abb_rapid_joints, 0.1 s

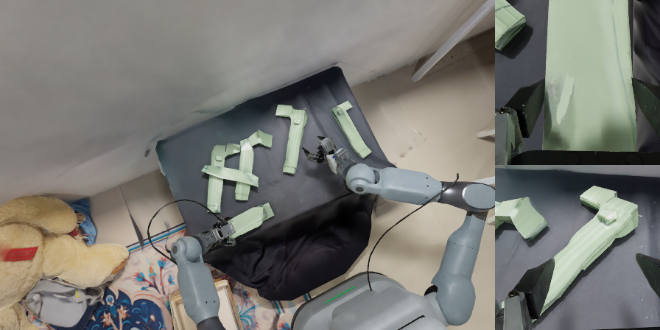R joints 36 44 -75 97 123 -20 44, 684 -155 131, 74 11 -67, 15 -99 0, 80. L joints -52 -40 115 -68 -66 -13 67, 527 273 52, 0 -62 -79, -100 0 0, 76. Camera 491 239 1496, 17 -9 -98, -46 -89 0
T_ROB_R: MoveAbsJ [35.8,44.1,-74.9,97.4,122.7,-20.5,44.2], vmax, fine, tool0;
T_ROB_R: g_MoveTo 79.5;
T_ROB_L: MoveAbsJ [-52.3,-39.9,115.4,-68.3,-65.8,-12.5,67.4], vmax, fine, tool0;
T_ROB_L: g_MoveTo 76.2;

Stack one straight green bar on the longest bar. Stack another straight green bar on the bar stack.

T_ROB_R: g_MoveTo 80.1;
T_ROB_L: MoveAbsJ [-52.4,-39.9,115.3,-68.3,-65.8,-12.4,67.4], vmax, fine, tool0;
T_ROB_L: g_MoveTo 92.9;
